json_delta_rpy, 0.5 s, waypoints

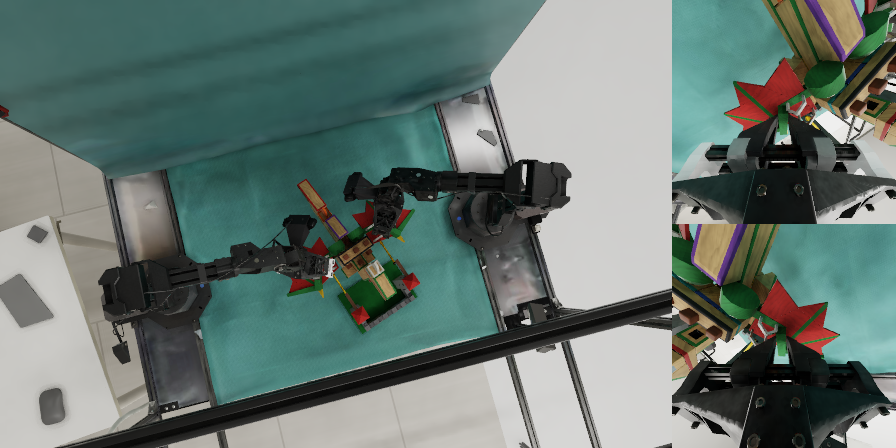R 29 -151 169, -37 16 -92, 78 -48 -40, 15. L -46 51 173, -20 -36 -91, -30 -87 40, 15. Camera -94 22 1495, 12 -4 -99, -24 -97 1

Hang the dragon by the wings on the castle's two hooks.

{"right": {"position": {"x": -41.4, "y": -11.8, "z": -0.9}, "rotation": {"roll": 0.7, "pitch": 0.6, "yaw": -0.4}, "grip": 0.00}, "left": {"position": {"x": -38.0, "y": -12.0, "z": -4.2}, "rotation": {"roll": 0.0, "pitch": -0.3, "yaw": -0.2}, "grip": 0.00}}
